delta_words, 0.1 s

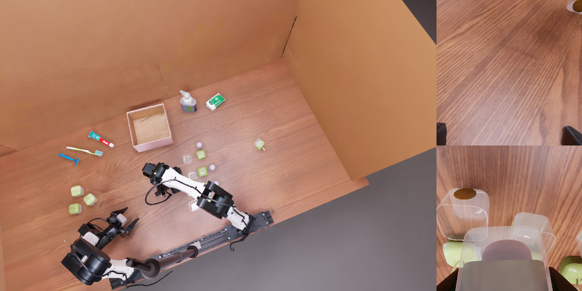R -163 1321 243, 25 96 12, -45 1 89, 46. L -400 1378 97, 60 41 69, 76 -1 -65, 70. Camera 1429, 0 95 30, 100 0 0

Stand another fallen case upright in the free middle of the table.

R left 21 down 9 near 9 tipaway 4 ccw 12 tipright 7 close 4 L right 0 tipaway 0 open 1
